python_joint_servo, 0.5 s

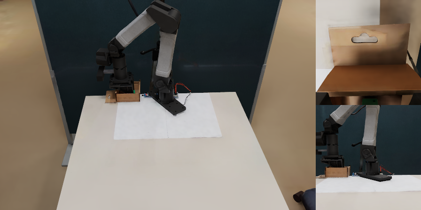R joints -50 83 41 -50 0 -14, 96 -129 22, -2 2 -100, -58 -82 -1, 39. Camera 649 816 787, -47 -64 -61, -80 59 0
arm.servo_j([-0.866, 1.455, 0.722, -0.871, -0.002, -0.250])
arm.gripper.move(0.039)

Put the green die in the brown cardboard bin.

arm.servo_j([-0.867, 1.354, 0.944, -1.191, -0.001, -0.251])
arm.gripper.move(0.041)
